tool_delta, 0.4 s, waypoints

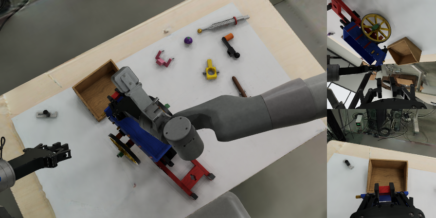R -118 867 317, -63 54 56, 67 0 74, 20. L -229 796 169, 52 69 50, -85 46 25, 17. Camera 1038, 0 95 31, 100 0 0

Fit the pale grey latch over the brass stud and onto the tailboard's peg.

R490501491499515500487 L500500500499500500501
